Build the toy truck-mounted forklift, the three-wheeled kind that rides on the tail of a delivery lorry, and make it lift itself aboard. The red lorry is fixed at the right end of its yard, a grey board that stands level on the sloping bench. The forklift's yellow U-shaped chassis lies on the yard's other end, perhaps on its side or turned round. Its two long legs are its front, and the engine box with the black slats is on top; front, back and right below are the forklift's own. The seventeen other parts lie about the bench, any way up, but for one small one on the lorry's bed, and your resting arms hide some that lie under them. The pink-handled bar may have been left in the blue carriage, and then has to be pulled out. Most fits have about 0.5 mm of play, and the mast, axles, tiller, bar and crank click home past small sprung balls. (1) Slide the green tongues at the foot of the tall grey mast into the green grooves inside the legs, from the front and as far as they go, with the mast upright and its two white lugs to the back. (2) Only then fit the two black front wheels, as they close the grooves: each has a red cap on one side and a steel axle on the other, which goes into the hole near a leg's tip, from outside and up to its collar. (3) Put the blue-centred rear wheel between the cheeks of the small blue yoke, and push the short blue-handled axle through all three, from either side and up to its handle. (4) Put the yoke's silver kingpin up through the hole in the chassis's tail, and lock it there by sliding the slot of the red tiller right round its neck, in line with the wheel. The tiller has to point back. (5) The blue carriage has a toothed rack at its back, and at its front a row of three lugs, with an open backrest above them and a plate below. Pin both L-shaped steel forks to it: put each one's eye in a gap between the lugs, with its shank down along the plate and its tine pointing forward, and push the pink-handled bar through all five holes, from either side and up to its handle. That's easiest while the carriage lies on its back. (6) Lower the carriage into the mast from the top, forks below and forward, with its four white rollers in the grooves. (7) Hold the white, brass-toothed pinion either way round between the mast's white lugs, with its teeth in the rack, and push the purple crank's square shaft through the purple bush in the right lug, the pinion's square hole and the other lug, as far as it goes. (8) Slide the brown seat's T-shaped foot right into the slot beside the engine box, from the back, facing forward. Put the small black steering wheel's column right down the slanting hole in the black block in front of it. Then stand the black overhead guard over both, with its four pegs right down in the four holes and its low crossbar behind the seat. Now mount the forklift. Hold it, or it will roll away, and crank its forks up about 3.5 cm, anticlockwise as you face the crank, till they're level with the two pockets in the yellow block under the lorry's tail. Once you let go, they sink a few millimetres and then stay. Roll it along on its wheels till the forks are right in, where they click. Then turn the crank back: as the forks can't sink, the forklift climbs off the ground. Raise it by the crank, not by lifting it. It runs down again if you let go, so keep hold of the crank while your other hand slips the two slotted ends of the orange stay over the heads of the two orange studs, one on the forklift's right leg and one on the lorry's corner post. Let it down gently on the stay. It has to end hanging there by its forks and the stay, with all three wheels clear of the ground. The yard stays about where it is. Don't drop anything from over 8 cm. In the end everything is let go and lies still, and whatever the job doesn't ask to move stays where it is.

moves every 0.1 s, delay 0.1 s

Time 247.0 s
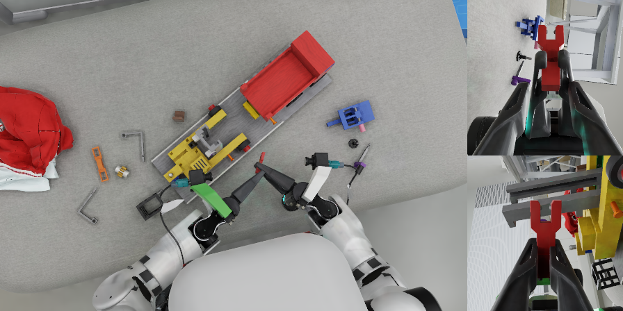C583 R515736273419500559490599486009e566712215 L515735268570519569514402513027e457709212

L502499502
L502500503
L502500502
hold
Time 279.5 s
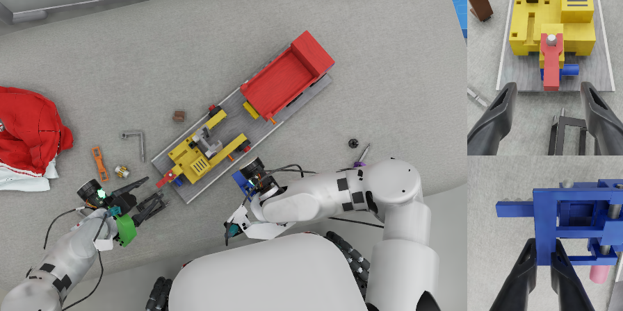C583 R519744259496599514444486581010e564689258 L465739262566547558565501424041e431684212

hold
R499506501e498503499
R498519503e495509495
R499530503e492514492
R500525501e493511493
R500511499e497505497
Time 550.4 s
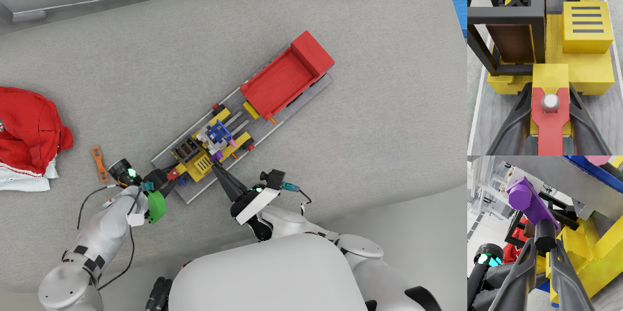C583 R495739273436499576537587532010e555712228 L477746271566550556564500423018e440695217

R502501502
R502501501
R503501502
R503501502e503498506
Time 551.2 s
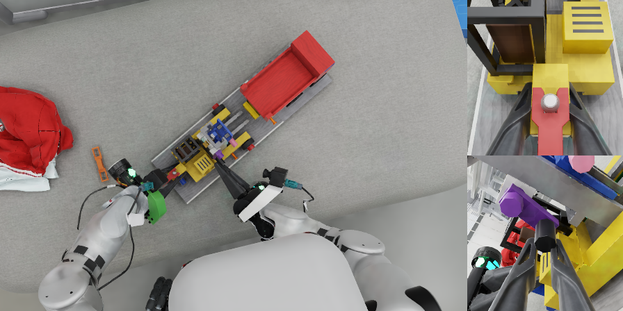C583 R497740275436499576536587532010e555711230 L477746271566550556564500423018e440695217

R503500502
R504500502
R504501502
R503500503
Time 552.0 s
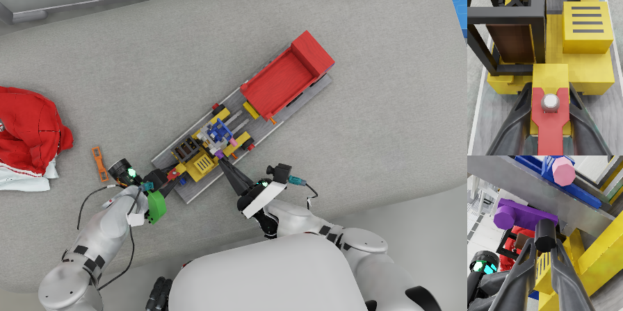C583 R498739276435499576536587532010e556711231 L477746271566550556564500424018e440695217

R503500502
R503499502
R503499502
R503499502
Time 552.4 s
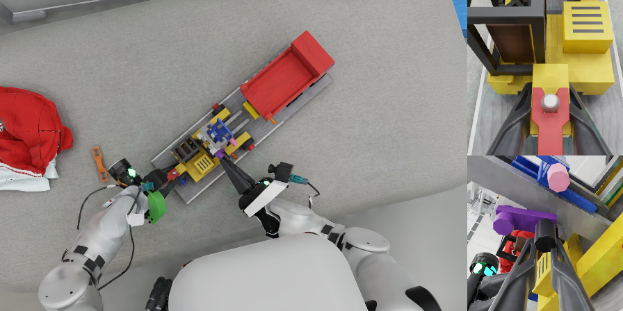C583 R499739277435499576536587532010e557711231 L477746271566550556564500423018e440695217

R503499502
R503499502
R503498502
R503498502
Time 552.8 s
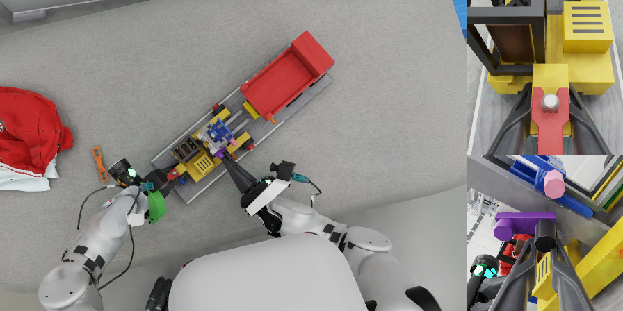C583 R500739277435499576537587532010e558711231 L477746271566550556564500423018e440695217

R503498502
R503498502
R503498502
R502499501
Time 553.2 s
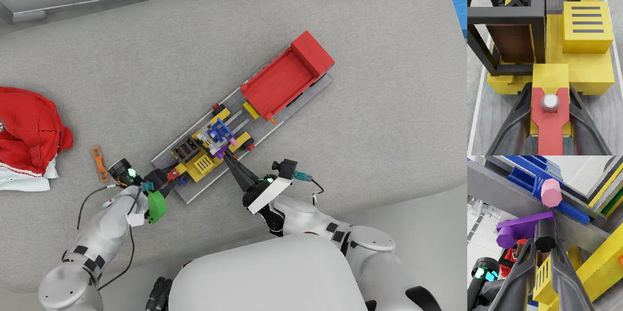C583 R501738278435499576537587532010e559711232 L477746271566550556564500423018e440695217

hold
hold
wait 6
R500500500500500500517
R500500500500500500517
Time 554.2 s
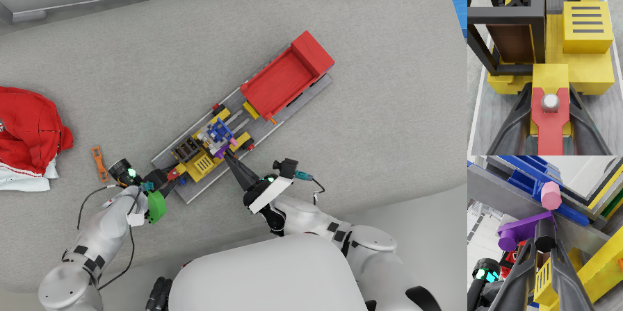C583 R501738278436499576536587532012e560711232 L477746271566550556564500423018e440695217

R500500500500500500513
hold
hold
hold
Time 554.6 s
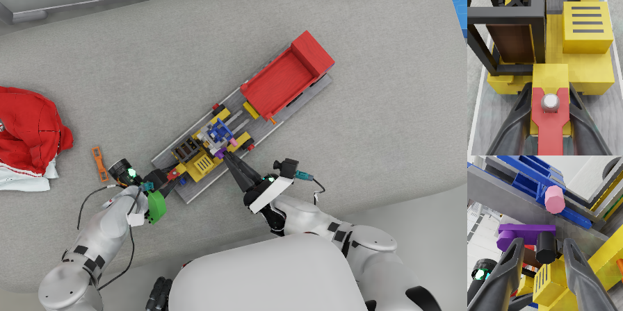C583 R501738278436499577537587532026e560711231 L477746271566550556564500423018e440695217

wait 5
R504500495e505500497
R511500486e515501491
R514501484e517501490
R508501491e509500494
R502501498
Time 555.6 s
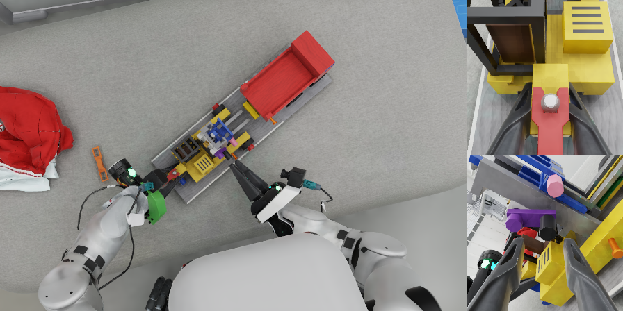C583 R505738274436499577536587532026e564711229 L477746271566550556564500423018e440695217

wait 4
L501500501
L502500501
L503500502
L503500502
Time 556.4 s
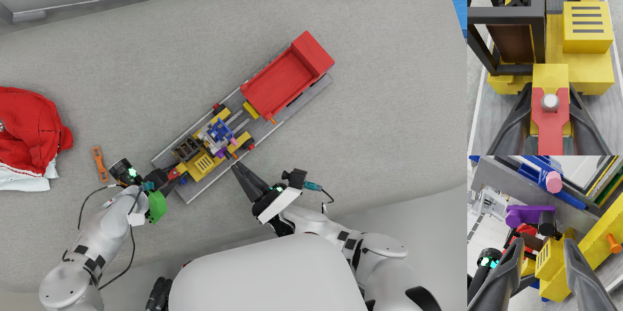C583 R505738273436499577537587532026e565711229 L478746271566550556564500424018e441695217

L503500502
L503500502
L504500502
L504500502
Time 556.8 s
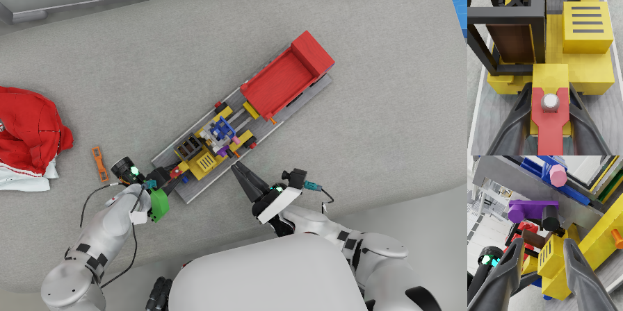C583 R505738274436499577537587532026e565711229 L479746272566550556564500424018e441696218

L503500501
L502500501
L503500501
L503500502
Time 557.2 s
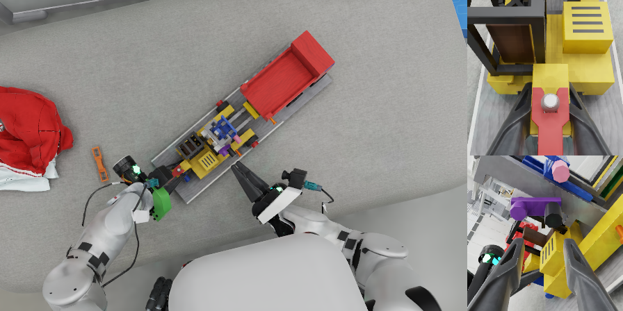C583 R505738274436499577537587532026e565711229 L480746273566550556565500424018e442696218

L503500502
L503500502
L503500502
L503500502
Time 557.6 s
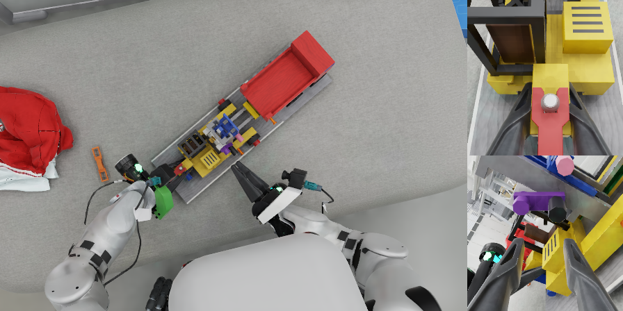C583 R505738274436499577537587532026e565711229 L481746273566550556565500424018e442696219

L503500502
L503500502
L503500502
L503500502
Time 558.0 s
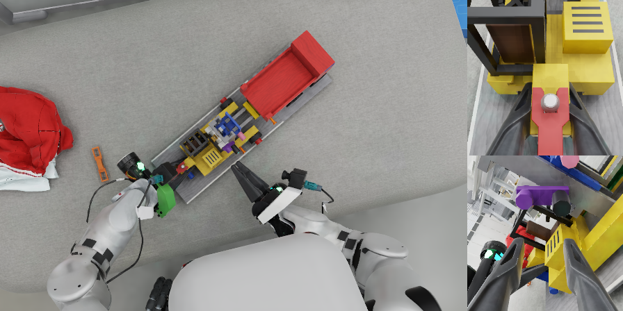C583 R505738274436499577537587532026e565711229 L482746274566550556564500424018e443696220

L503500502
L503500502
L503500502
L502500502
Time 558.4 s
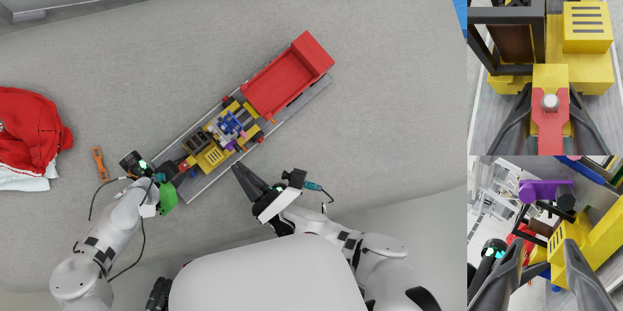C583 R505738274436499577537587532026e565711229 L482746275566550556564500424018e444697220

L503500502
L503500502
L503500502
L503500502
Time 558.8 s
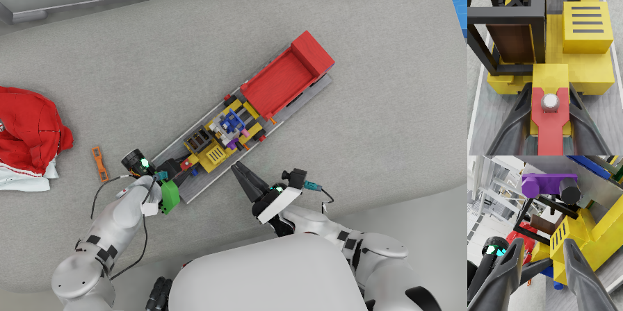C583 R505738274436499577537587532026e565711229 L484746276566550556564500424018e445697221

L503500502
L503500502
L502500502
L502500502
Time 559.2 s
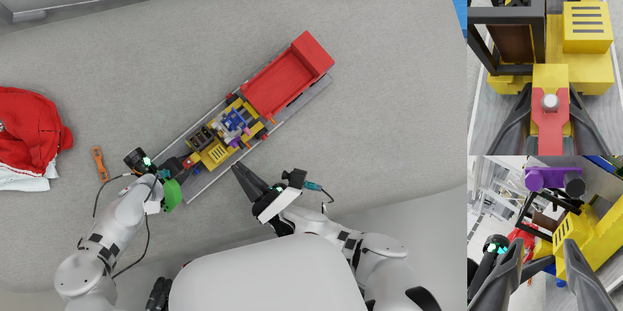C583 R505738274436499577537587532026e565711229 L484746276566550556564500424018e445697221

L502500502
L502500502
L503500502
L503500502
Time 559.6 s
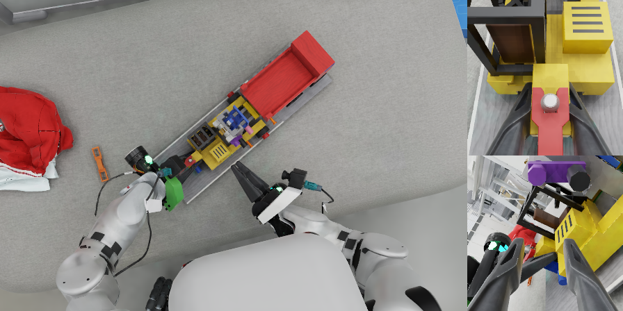C583 R505738274436499577537587532026e565711229 L485746277566549556564500423018e446697222

L502500502
L502500502
L503500502
L503500502
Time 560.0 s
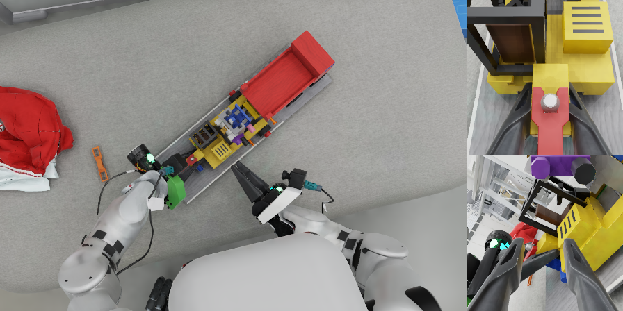C583 R505738274436499577537587532026e565711229 L486746278566549556564500423018e447698223

L503500502
L502500502
hold
hold
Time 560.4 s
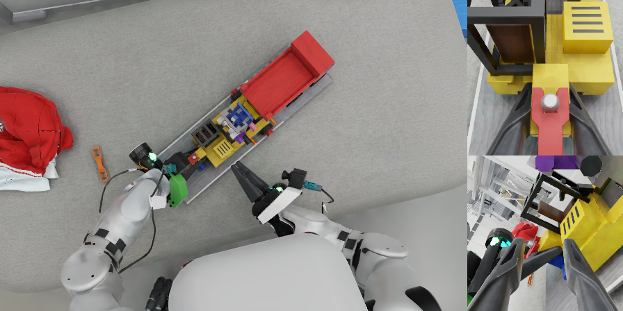C583 R505738274436499577537587532026e565711229 L487746278566549556564500423018e448698223

hold
hold
L502500502
L503500503
L503500504
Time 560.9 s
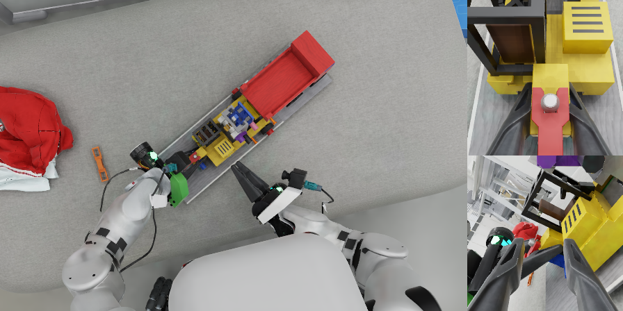C583 R505738274436499577537587532026e565711229 L487746279567550556564500423018e448698224

L503500503
L503500503
L502500503
L502500502
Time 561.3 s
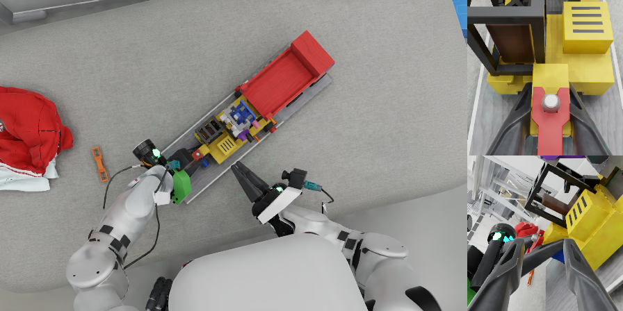C583 R505738274436499577537587532026e565711229 L489746280567549556564500423018e450698225

L502500502
L502500503
L502500502
L502500502
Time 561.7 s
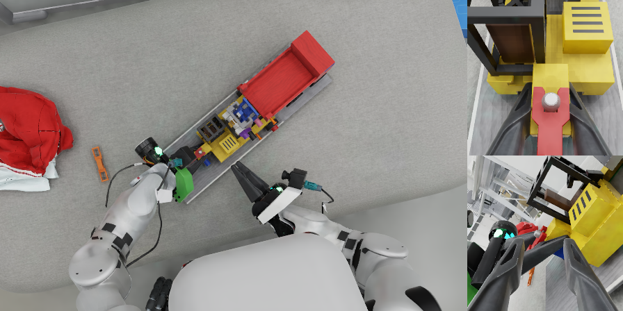C583 R505738274436499577537587532026e565711229 L490746281567550556564500423018e451698225

L502500502
L501500502
L501500502
L501500502
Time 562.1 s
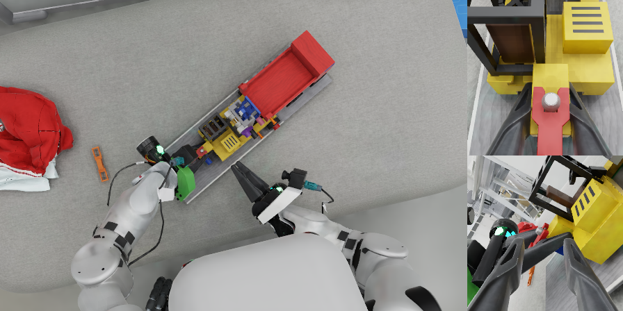C583 R505738274436499577537587532026e565711229 L491746282567550556564500423018e451698226

L501500502
hold
L500500500
hold
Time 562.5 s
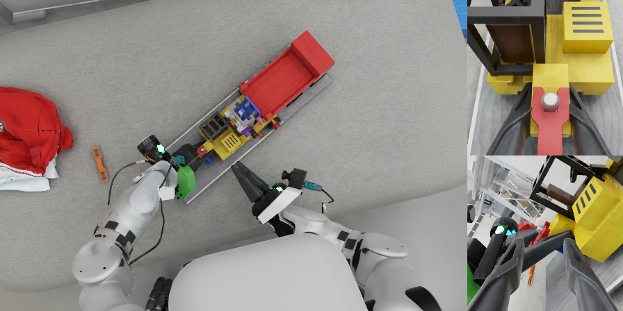C583 R505738274436499577537587532026e565711229 L491746282567550556564500423018e452698226

hold
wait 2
L500500499
L499499499
hold
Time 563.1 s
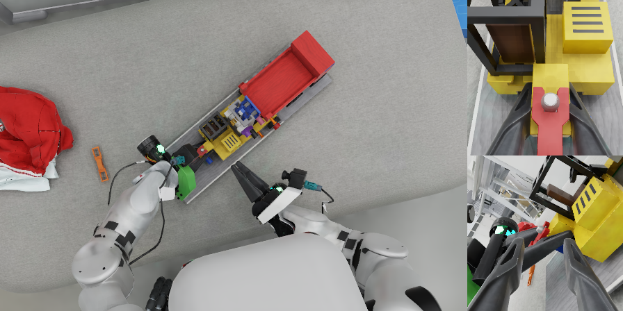C583 R505738274436499577537587532026e565711229 L491745282566550556564500423018e452698226

hold
hold
hold
L500500500500500499525
L500500500500500499525
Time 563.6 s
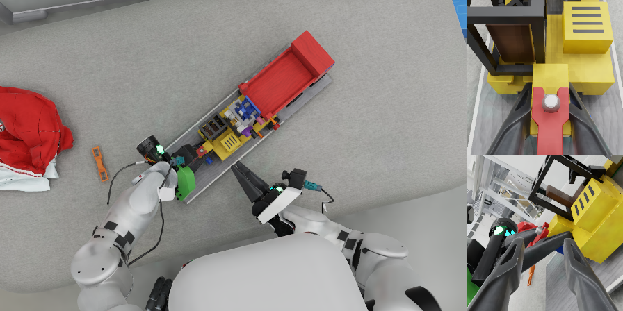C583 R505738274436499577537587532026e565711229 L490745282567550556564500423020e451698226

L500500499500500500519
hold
hold
hold
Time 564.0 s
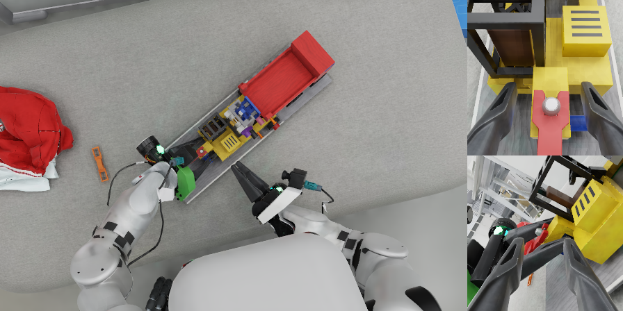C583 R505738274436499577537587532026e565711229 L490745282567549556564500423041e451698226

hold
L499497498
L497494497
L493489495
L491485494
L493490497
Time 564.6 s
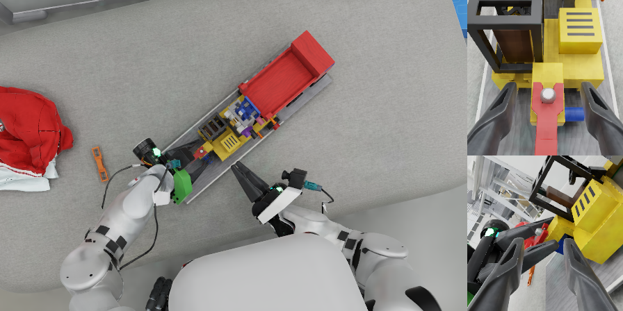C583 R505738274436499577537587532026e565711229 L489742280567549556564499423041e447697224

L498496500
hold
hold
hold
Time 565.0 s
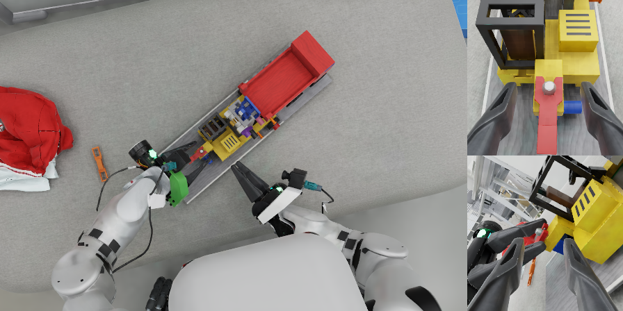C583 R505738274436499577537587532026e565711229 L488740279567549556564500423041e444695222

L495496498e494497498
L486490490e483491490
L479486484e476487484
L483488486e481488486
L493495493e492495493
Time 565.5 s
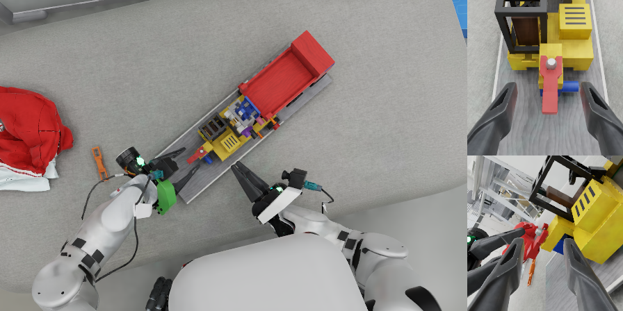C583 R505738274436499577537587532026e565711229 L482736275567549556564500423041e439692219

L499500498
hold
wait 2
L499501501500498500500e500501499
L496501505501493497500e502506496
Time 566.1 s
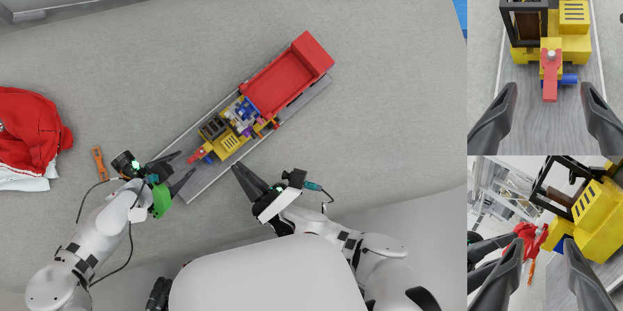C583 R505738274436499577537587532026e565711229 L481735274566549556565500424041e437692217

L491503509503486494500e505511492
L484507511504479493500e507516488
L476511510503473493500e509518484
L466516506502468493500e510519481
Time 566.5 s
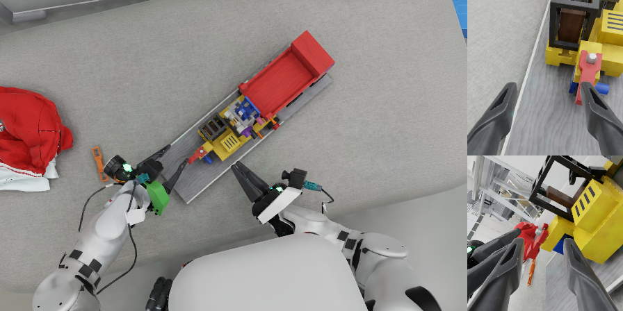C583 R505738274436499577537587532026e565711229 L475737278553541574582498442041e439696213

L457521498500465495500e511519477
L450526487498464497500e512517475
L447529476497465499500e511514474
L449529469495468501500e511511475
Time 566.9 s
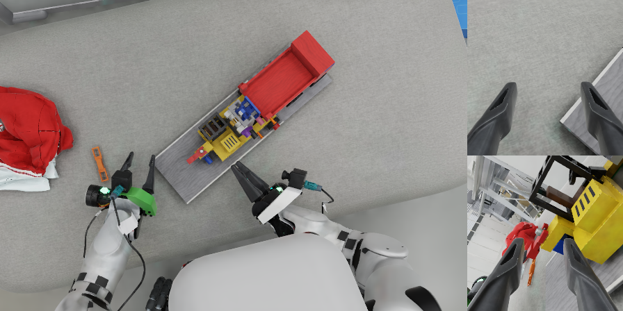C583 R505738274436499577537587532026e565711229 L455746276511539591599493491041e444703204

L456526466494473502500e510508478
L467520469495479502500e507505483
L481512479497487502500e504503489
L494504492499495501500e502501496
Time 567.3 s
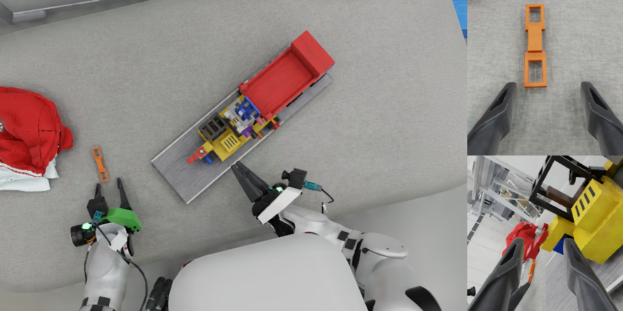C583 R505738274436499577537587532026e565711229 L438755264477545586596497527041e447706196

hold
hold
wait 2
L500501501500500499491
L500501502500500499491
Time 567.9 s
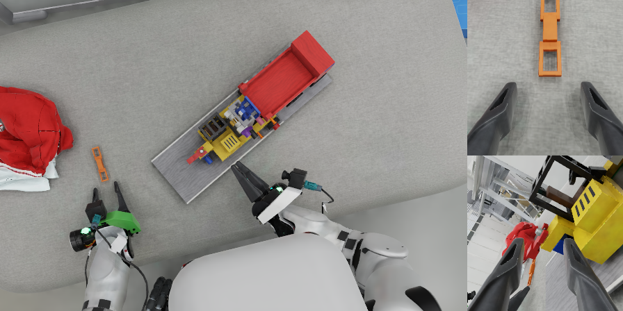C583 R505738274436499577537587532026e565711229 L437756263475545586595497530039e447707196

L499500504500500499494
L499501503
L499501503
L500501503
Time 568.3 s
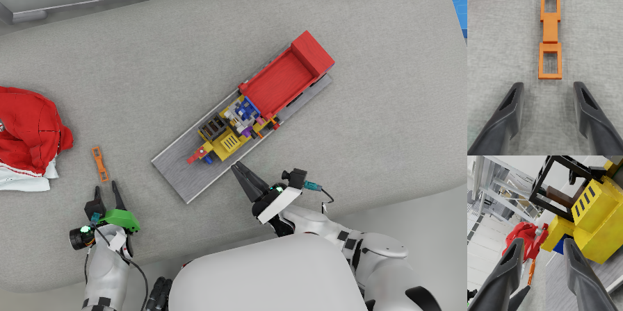C583 R505738274436499577537587532026e565711229 L437756263475546585595497530032e448707197

L500501503
L499501503
L499501504
L499501504
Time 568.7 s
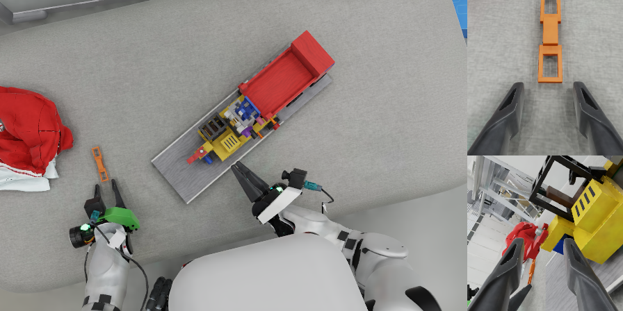C583 R505738274436499577537587532026e565711229 L437757264475546585595496530032e448707198

L500501504
L500501503
L499501503
L499501504
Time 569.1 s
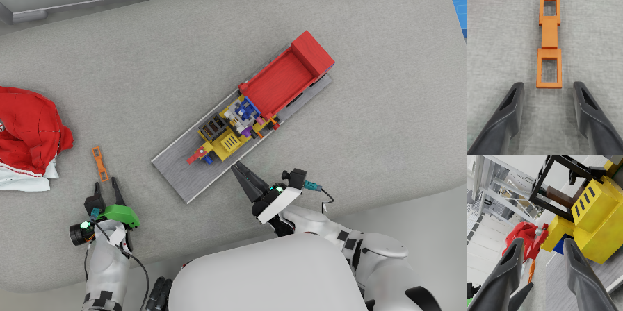C583 R505738274436499577537587532026e565711229 L436757265475546585595496530032e449707199

L499501504
L500501504
L500500503
L500500502
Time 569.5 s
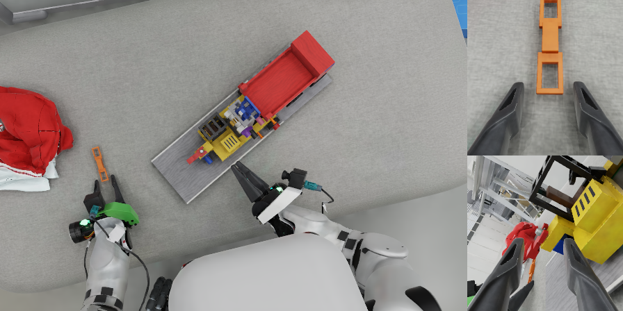C583 R505738274436499577537587532026e565711229 L436758267475546585595496530032e449708201

L499501503
L499501503
L500500503
L500501503
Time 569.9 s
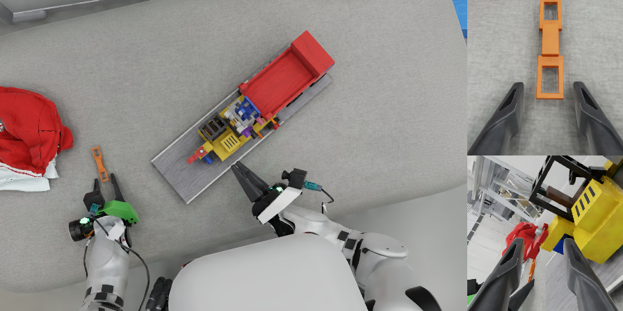C583 R505738274436499577537587532026e565711229 L436758267475546585595496530032e450708202

L499501503
L499500503
hold
hold
